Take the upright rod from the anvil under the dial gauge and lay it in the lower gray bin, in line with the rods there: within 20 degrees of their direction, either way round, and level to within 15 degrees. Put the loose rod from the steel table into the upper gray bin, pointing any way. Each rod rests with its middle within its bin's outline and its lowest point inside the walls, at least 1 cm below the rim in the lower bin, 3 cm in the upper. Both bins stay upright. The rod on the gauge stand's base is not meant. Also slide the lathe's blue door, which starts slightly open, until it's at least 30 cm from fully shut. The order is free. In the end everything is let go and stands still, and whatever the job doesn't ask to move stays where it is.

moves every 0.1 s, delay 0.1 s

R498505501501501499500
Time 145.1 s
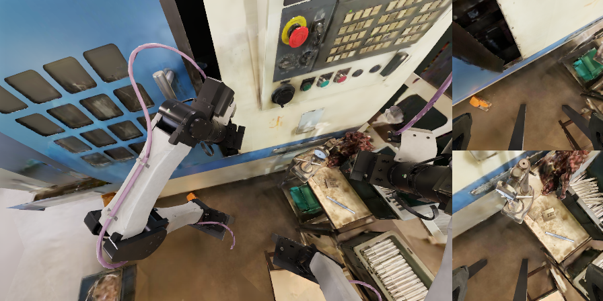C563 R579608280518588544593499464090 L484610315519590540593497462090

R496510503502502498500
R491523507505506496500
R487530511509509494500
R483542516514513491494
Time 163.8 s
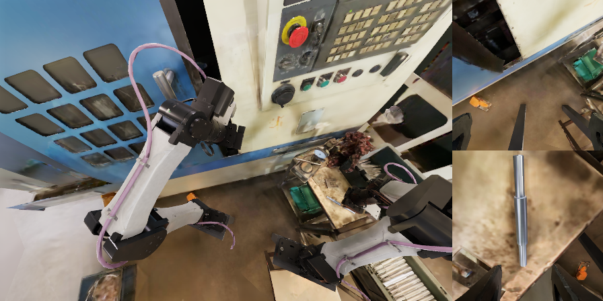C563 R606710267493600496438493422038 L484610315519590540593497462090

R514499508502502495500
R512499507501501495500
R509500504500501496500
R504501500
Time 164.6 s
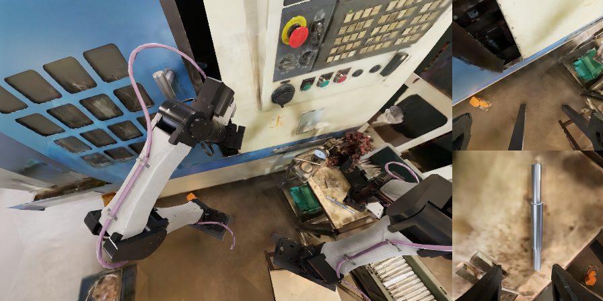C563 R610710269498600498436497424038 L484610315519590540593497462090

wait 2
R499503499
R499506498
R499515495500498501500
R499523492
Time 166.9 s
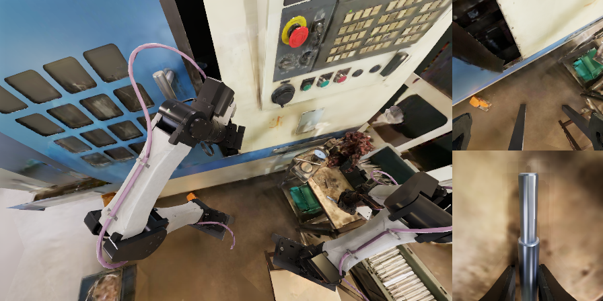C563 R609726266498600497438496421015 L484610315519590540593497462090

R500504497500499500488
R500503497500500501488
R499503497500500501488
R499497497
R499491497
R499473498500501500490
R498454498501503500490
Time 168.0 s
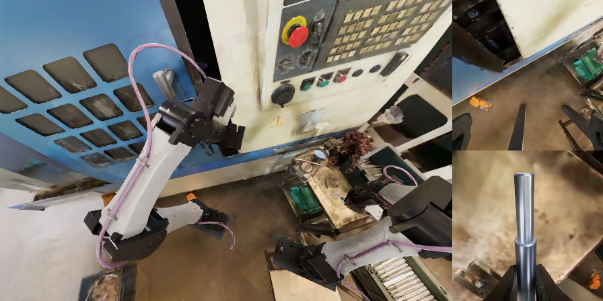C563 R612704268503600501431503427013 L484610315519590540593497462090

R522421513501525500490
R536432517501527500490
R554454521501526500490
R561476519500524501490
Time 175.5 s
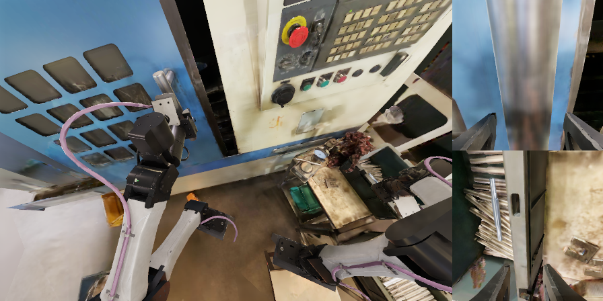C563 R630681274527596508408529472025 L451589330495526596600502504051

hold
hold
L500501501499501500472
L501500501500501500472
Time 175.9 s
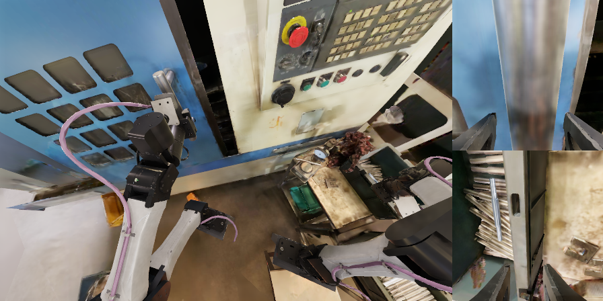C563 R630681274527596508408529472025 L450589330495526596600502505044

L501500500500501500485
L500500500500500500494
L500500500500500500494
L500500500500500500494
L496500499500500500504
L491500498
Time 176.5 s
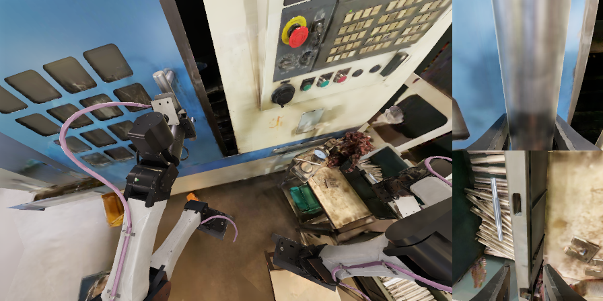C563 R630681274528596508408529472025 L450589330495526596600501505029

L484500497
L478500496
L463501494499497503500
L449502491499494504500
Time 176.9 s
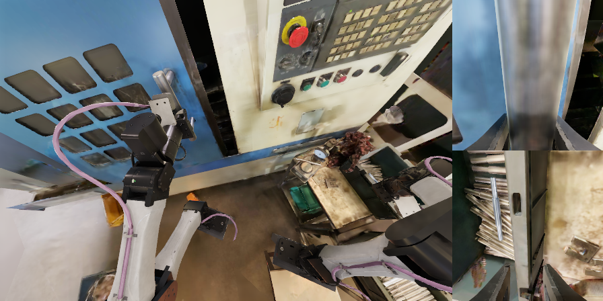C563 R630681274528596508408529472025 L450589330507527596600497494028

L431503488499490505500
L415502485499484506500
L402502482499480507500
L394502480498476507500
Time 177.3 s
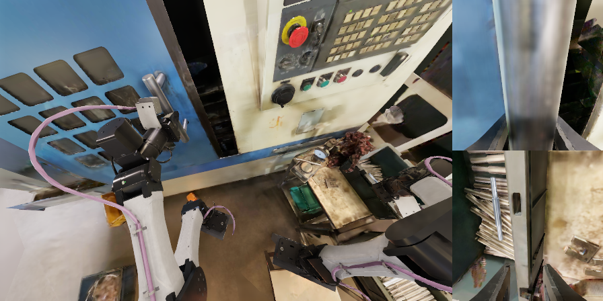C563 R630681274528596508408529472025 L442589329520525595598494481028

L392501479497476508500
L394499478497476508500
L399499479496478507500
L404499480496480507500
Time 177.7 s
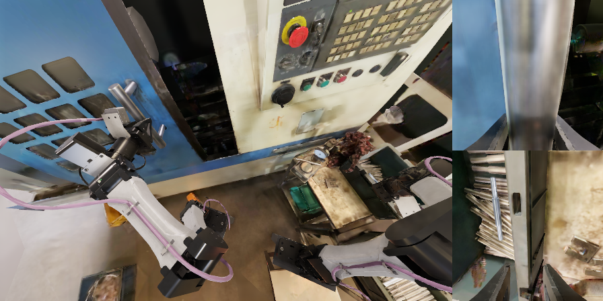C563 R630681274528596508408529472025 L414589325513523597599495488028

L413499482496483506500
L421498484496484506500
L435499487496486505500
L445501489495487504500
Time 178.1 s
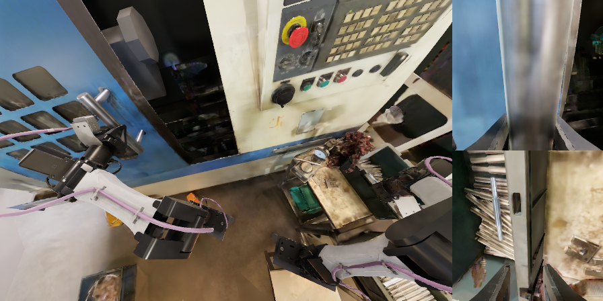C563 R630681274528596508408529472025 L396589322508522597600497493028

L457501491495488504500
L468501493495491503500
L479501494495492502500
L487501496496494502500
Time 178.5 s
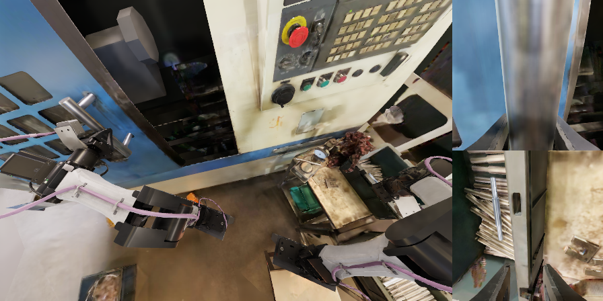C563 R630681274528596508408529472025 L384589321501523597600498499028

L491501496496494502500
L492501497496495502500
L492501497496495501500
L492501496496495501500
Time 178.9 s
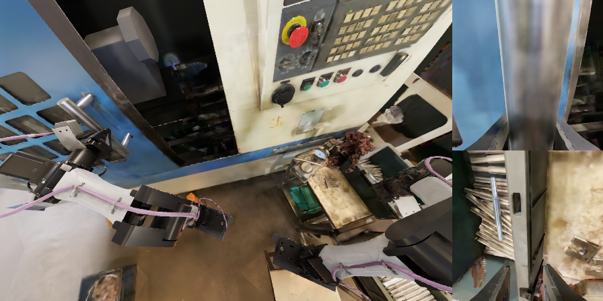C563 R630681274528596508408529472025 L383589321501523597600498499028

L492501497496495501500
L492501497497495502500
L493501497498495502500
L496500499499498501534
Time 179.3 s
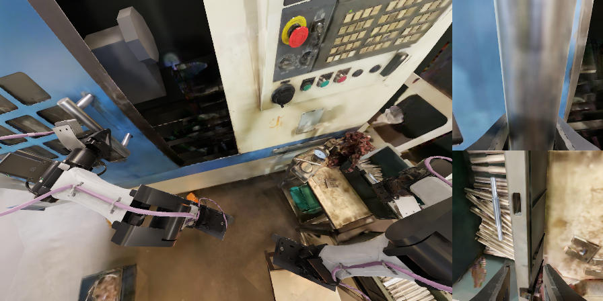C563 R630681274528596508408529472025 L383589321501525597600498500028

L500500501501501500534
L504498502502503499521
L511497506504507498500
L513495503504506498500
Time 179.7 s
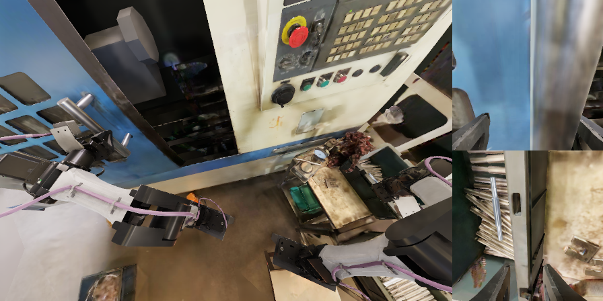C563 R630681274528596508408529472025 L380590319493529595600501507061

L515494500504505499500
L518491491504501500500
L521488482504497501500
L524487475503494501500
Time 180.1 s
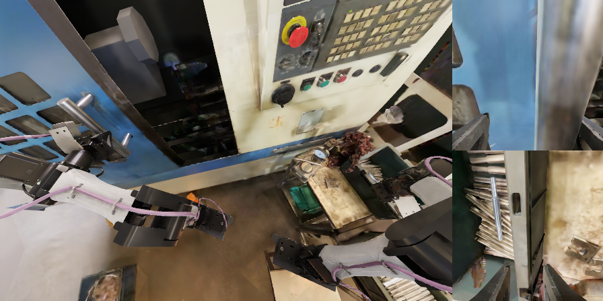C563 R630681274528596508408529472025 L379590317489529595599502511062

L524488475503493501500
L523495484503497497500
L520502491503500494500
L517506500503503493500
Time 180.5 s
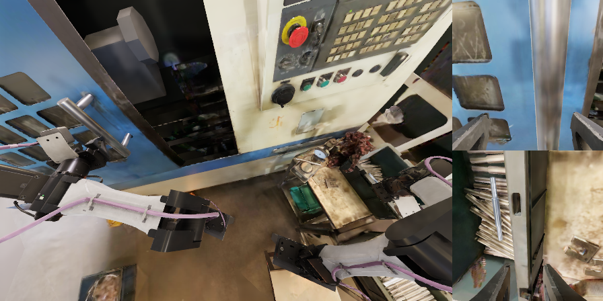C563 R630681274527596508408529472025 L382584307472528592596512526062

L516508504504505492500
L516507506504507493500
L517504507504508494500
L517502507505508494500
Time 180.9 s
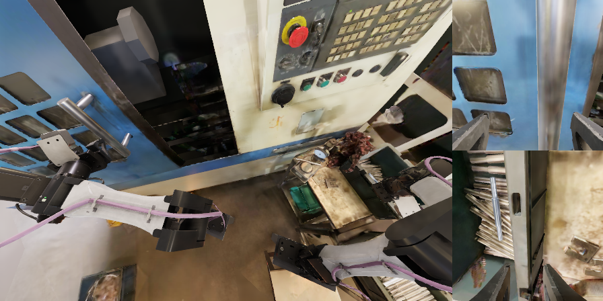C563 R630681274527596508408529472025 L382585307471529591596510528062

L517502508505508495500
L516501507505508495500
L514498507504508497500
L511496506503507498500
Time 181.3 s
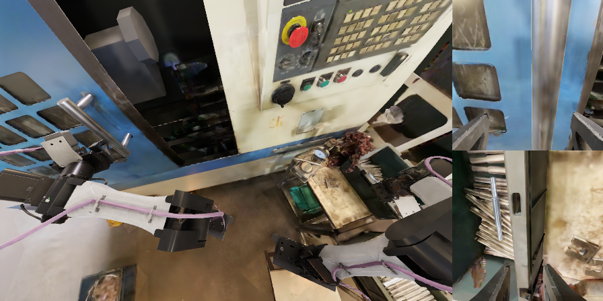C563 R630681274527596508408529472025 L384586307474529592596506526062

L508497505502505499500
L504498503502503500500
L502498502
hold
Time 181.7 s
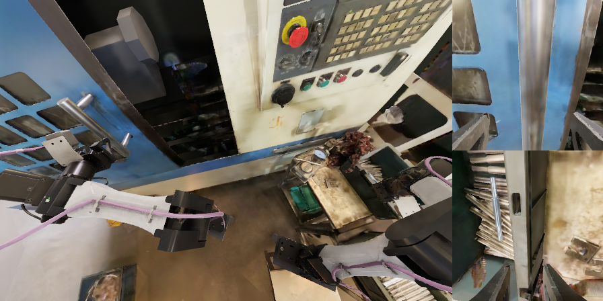C563 R630681274527596508408529472025 L385586308478527594597504522062

hold
hold
hold
hold
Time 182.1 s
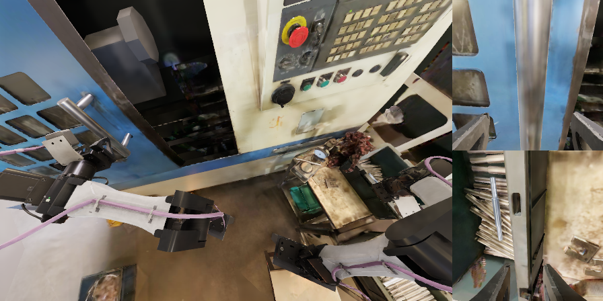C563 R630681274527596508408529472025 L386586308478527594598504522062

hold
hold
hold
hold
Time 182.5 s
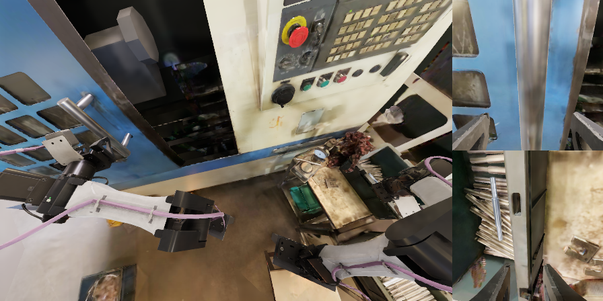C563 R630681274527596508408529472025 L386586308478526594598504522062

hold
hold
hold
hold
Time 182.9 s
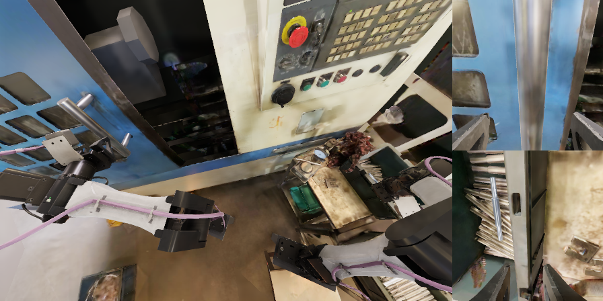C563 R630681274527596508408529472025 L386586308478526594598504522062

hold
hold
hold
hold
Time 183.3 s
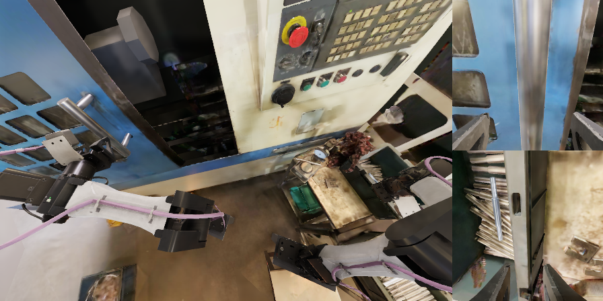C563 R630681274527596508408529472025 L386586308478526594598504522062

done
